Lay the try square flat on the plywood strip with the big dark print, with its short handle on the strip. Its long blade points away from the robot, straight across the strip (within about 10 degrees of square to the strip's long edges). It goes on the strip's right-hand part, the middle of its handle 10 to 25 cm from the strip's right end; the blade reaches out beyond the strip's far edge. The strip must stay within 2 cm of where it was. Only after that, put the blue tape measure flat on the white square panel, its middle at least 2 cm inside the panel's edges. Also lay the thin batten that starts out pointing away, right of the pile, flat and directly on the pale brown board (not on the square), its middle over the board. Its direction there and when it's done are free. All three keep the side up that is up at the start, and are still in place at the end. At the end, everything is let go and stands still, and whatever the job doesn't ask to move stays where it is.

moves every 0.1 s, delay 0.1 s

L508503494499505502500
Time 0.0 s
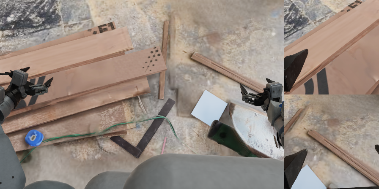C575 R599744330485559580598496521101e610678181 L401744337530559575592502462102e423694204

L516505488499510504500
L523508482498513506494
L527510479497515506494
L528509479498516506491
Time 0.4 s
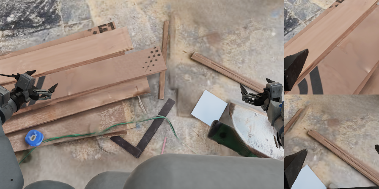C575 R599744330485559580598496521101e610678181 L408746332536563569585507449099e421692201

L527509479498516507494
L528510479497516506493
L528509479497516506495
L527509479498516507493
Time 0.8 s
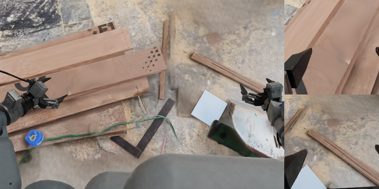C575 R599744330485559580598496521101e610678181 L419750323545568557570513430091e416688198

L528509479498517506495
L529509479498517506493
L528509479498516506495
L529508478497516506493e483486497
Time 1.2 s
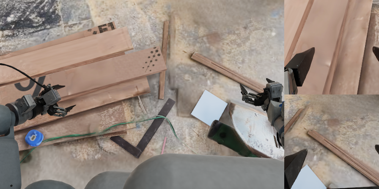C575 R599744330485559580598496521101e610678181 L430754313551575543548517414082e411684196

L528508479497516507495e480485499
L528509478498516507493
L529509478498516506494
L528508478498517506493
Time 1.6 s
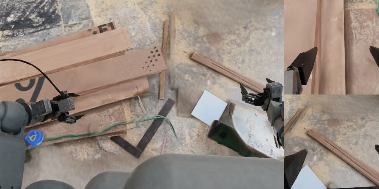C575 R599744330485559580598496521101e610678181 L439757306551581530528518406076e405680197

L529507479498517506495e484490508
L529507481498516506493e483490511
L528507481498516506495
L529507481498516505493
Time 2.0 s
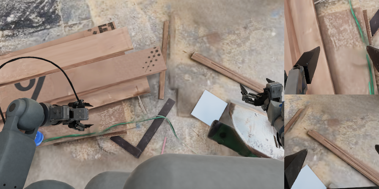C575 R599744330485559580598496521101e610678181 L451761295547587514500516401067e400676201

L529507481498516505495
L528509481498516506492e490497518
L528509482499515506494e490498520
L527510482499514505495
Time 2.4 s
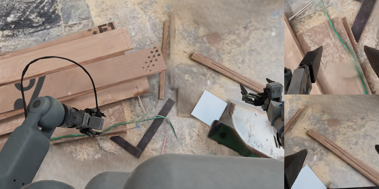C575 R599744330485559580598496521101e610678181 L460765288542591503480512403061e398677206

L528511481498514504500
L527513482498513504500
L526513483499511504500e501506520
L517508490499506502500e495499517
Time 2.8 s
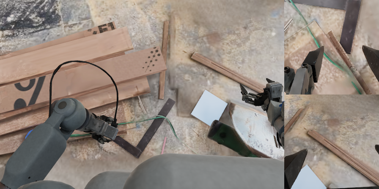C575 R599744330485559580598496521101e610678181 L472771279534594493460507409058e399680213

L512507492499506502500
L512510492500506503500
L514510489499506502500
L510507492499504501500e499501513
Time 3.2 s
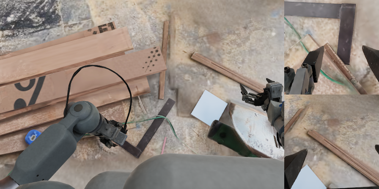C575 R599744330485559580598496521101e610678181 L476774275530595490453506412058e399681217

L507506496500503501500e496499514
L505505496500503502500
L506505496499503501500
L506504497499503501500
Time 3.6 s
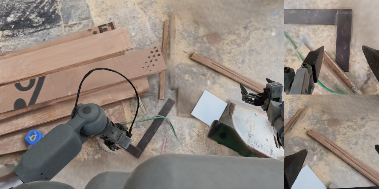C575 R599744330485559580598496521101e610678181 L479776273528595488449504414058e399681221

L504505498e498499511
L505504497500502501500e496498512
L502504497
L502502499
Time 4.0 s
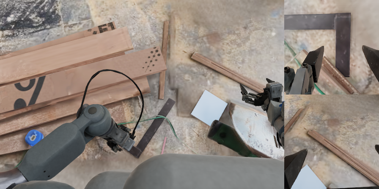C575 R599744330485559580598496521101e610678181 L481778271527595486446503416058e399682224

hold
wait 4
L501509498
L502518496
L502525493
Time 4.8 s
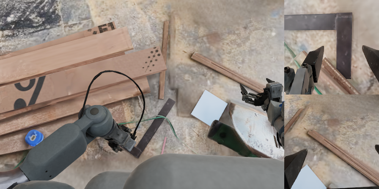C575 R599744330485559580598496521101e610678181 L482781272527596487446504416058e400683224

L502526492
L501520492499501500500
L500516494e502502504
L500515496e502502504
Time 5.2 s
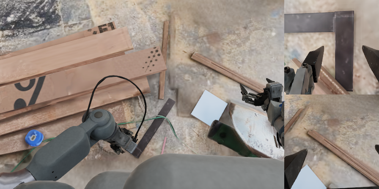C575 R599744330485559580598496521101e610678181 L483790270527595487445504417058e403685224

L499512498
L500510498
L500508499
L500507499
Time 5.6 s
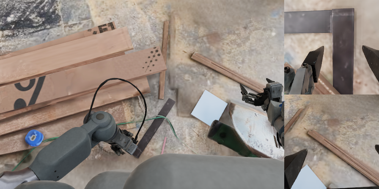C575 R599744330485559580598496521101e610678181 L483794269527595486445503416058e404686224

L500507500
L501508499
L500506499
L500503499499500500460
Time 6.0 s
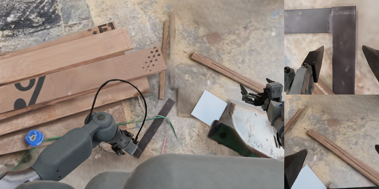C575 R599744330485559580598496521101e610678181 L483797269527595486445503416058e405687225

L500501500500500500460
L501500500500500500460
L500500500500500500467
L500500500500500500467
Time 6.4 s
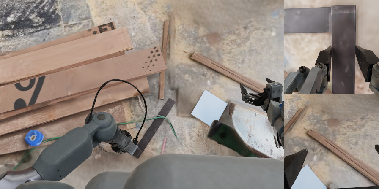C575 R599744330485559580598496521101e610678181 L483797269526595486445503416034e405687225

L500500500500500500467
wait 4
L502500495
L504499489
L507499483
L508499480
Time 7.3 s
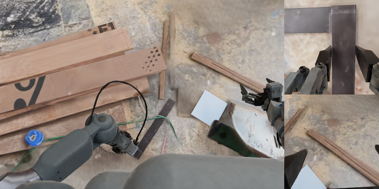C575 R599744330485559580598496521101e610678181 L483797267526596487445503416034e405687224

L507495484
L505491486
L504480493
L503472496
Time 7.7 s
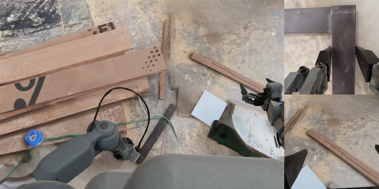C575 R599744330485559580598496521101e610678181 L485794260525596486445502416034e403685221

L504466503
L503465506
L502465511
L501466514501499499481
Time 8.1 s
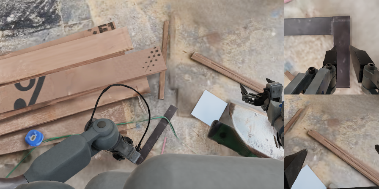C575 R599744330485559580598496521101e610678181 L485781262526595485445502416002e400682221

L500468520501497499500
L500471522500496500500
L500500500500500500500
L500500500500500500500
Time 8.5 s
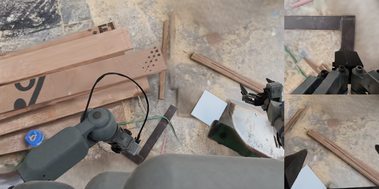C575 R599744330485559580598496521101e610678181 L486772268527595488448504415000e398681223

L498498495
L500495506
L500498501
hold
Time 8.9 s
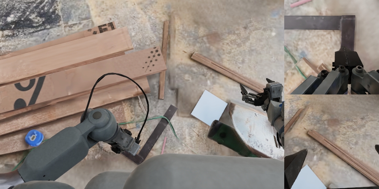C575 R599744330485559580598496521101e610678181 L485772267526595486448502414000e398681223

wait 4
L500500500500500500540
L500500500500500500540
L500500500500500500540
L500500500500500500540
L500500500500500500529
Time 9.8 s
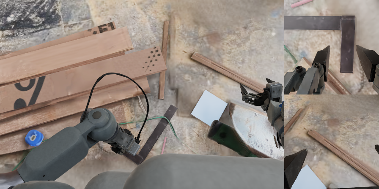C575 R599744330485559580598496521101e610678181 L485772267526595486448502414052e398681223

L500500500500500500516
L500500500500500500505
hold
hold
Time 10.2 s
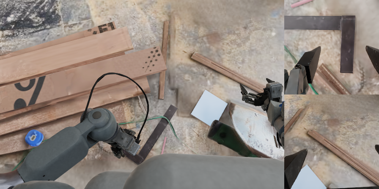C575 R599744330485559580598496521101e610678181 L485772267526595486448502414067e398681223

hold
L499509496
L499517493500501500500
L497527487500502500500
L497530486500502500500e500500497
L497532486e503502499
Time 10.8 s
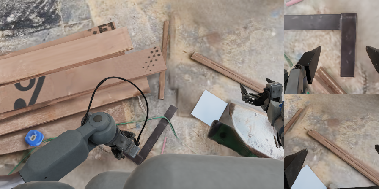C575 R599744330485559580598496521101e610678181 L485780264527595487447503415067e399682222

L498529491500501500500
L499521496
L499517495
L500516497
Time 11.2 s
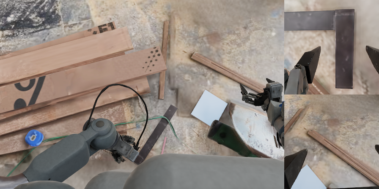C575 R599744330485559580598496521101e610678181 L484788263527595487446504416067e400682222

L500515497
L499512498
L500510499
L500509500
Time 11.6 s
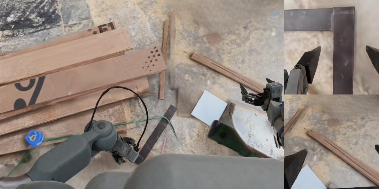C575 R599744330485559580598496521101e610678181 L484793262527595487446503416067e402684221

L501508500
L500508500
L500508500
L500505500500501500460
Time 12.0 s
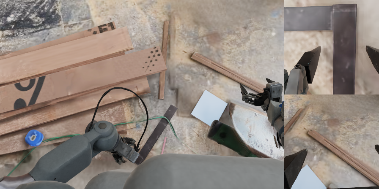C575 R599744330485559580598496521101e610678181 L484797262527595487446503416067e403685221

L500502500500501500460
L500501500500501500460
L500501500500500500462
L501501501500500500467
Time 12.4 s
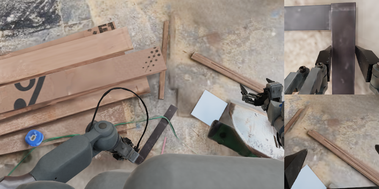C575 R599744330485559580598496521101e610678181 L484797262527595486446503416034e403685222

L500501500500500500467
L500501500500500500467
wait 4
L500490500
L500479500
L503468501
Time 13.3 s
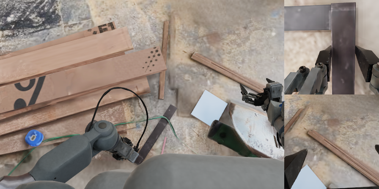C575 R599744330485559580598496521101e610678181 L483795262526596486446502416034e402684222

L504464502
L504463506
L503463509500499499490
L503464515501497499490
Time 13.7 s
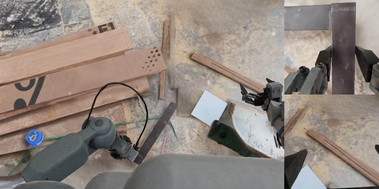C575 R599744330485559580598496521101e610678181 L483782262526595485446502416034e398681222

L502466521502496499490
L502468524501496499490
L501470526501496499490
L500476531501494500490e494495520
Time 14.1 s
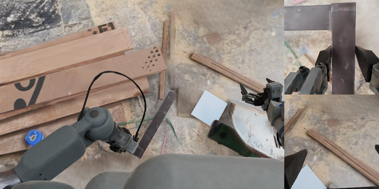C575 R599744330485559580598496521101e610678181 L484768271527595487452502412034e396679226

L499481533501492500490e495495522
L498488536501491500490
L498495535501490500490
L498498537501489500490
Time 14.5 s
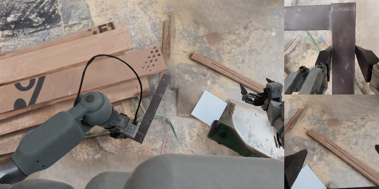C575 R599744330485559580598496521101e610678181 L484763282528595491462502407034e396679232

L498498537500489499490e504502518
L498498537500489500490e503501520
L496499538501489501490
L499499536500490500490
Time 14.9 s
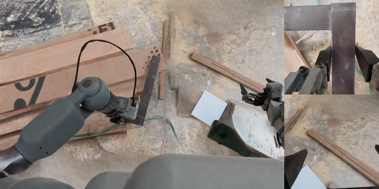C575 R599744330485559580598496521101e610678181 L483763297529595496478503403034e399681238

L498498537500489499490
L498498538501488499490
L497499537501489500490
L498498537500489500490e509503519
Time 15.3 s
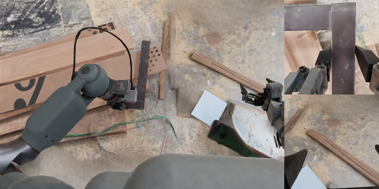C575 R599744330485559580598496521101e610678181 L483763311530595501494503400034e404684243

L497497538500489500490e509502520
L497498538501489500490
L499498536500489500490
L498498537500489500490
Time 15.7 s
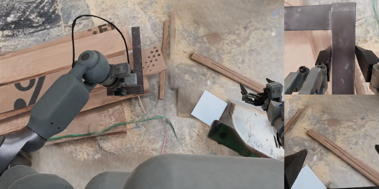C575 R599744330485559580598496521101e610678181 L482763326529595505510503401034e409686250

L497498538501489499490
L497502536501491500490
L498505532500493500490
L499503523500496500490
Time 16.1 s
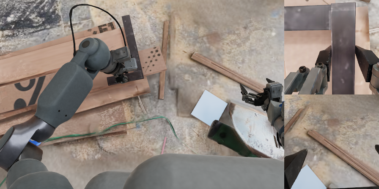C575 R599744330485559580598496521101e610678181 L482764340528595510523503403034e415687256

L498506516
L499508514500499499490
L499508512
L499506510500499500490
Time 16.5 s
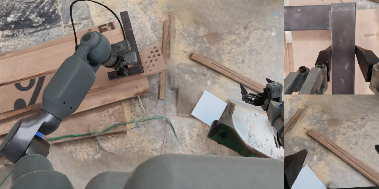C575 R599744330485559580598496521101e610678181 L482768346528595510526502403034e419688260

L500504509e509504502
L501504507e509505500
L501504504
L500506502
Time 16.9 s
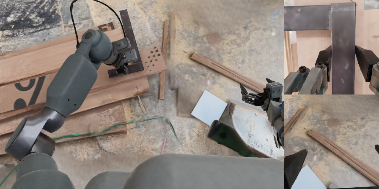C575 R599744330485559580598496521101e610678181 L482770349528596510527503404034e422689262

L500505504
L500503503
L500499503
L501497503
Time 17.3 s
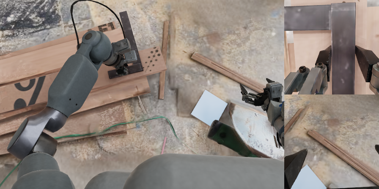C575 R599744330485559580598496521101e610678181 L481773349528596510527502404034e423690262

L501497503
L501497503
L501497503
L501498502
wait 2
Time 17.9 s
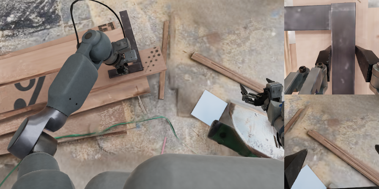C575 R599744330485559580598496521101e610678181 L482772350528595510527502404034e423690262

hold
R490504501499501500500 L500499500501499500525
R480507502498502500500 L500500500501499500525
R468508504497503501492 L500501498499500500522
R466508505497503501492 L499504496499500500508
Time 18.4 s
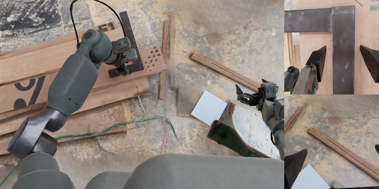C575 R595747330488561578598496518101e607680182 L482771350528595511527503404054e423690262

R463508505497503501489 L499492499
R465509505497503500493 L501480499500501500500
R463508506497503501491e489513512 L507472502500506501500
R464509505497503501494e490512513 L512468504501511501500
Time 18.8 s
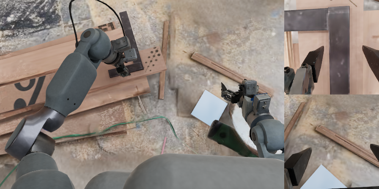C575 R582751332492565575599498513089e599687185 L482767349528595509525502403058e422688263

R464509505497502500491 L517473505501515501500
R464510504497503501494 L519480505501518502500
R465510505497504501491 L521485504500519502500
R465512504496503501494e485512516 L520487504500518502500
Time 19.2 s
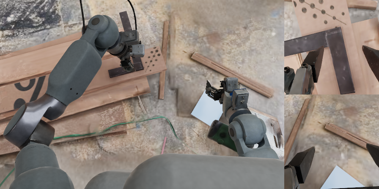C575 R566756334496569572600499507078e591693191 L491756350528596502499503400058e423683273

R465511504496503501491e490510519 L519488505500518502500
R467512504496503500494 L519488504500518502500e504477531
R464512504496503500491 L514490504501514502500e499475528
R465512504497503500494e483510518 L506492505501511503500
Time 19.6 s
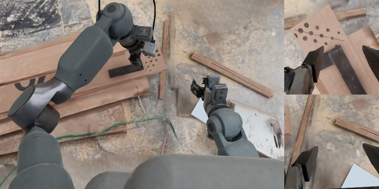C575 R555760336499573569600499502070e585697197 L499752351527596496476503403058e426678282

R465512504497503501491e488508520 L503497502500505502500
R466512504496503500494 L502499501
R465513504496503500491 Le491486508
R466514504497503500494e482507521 Le489482510
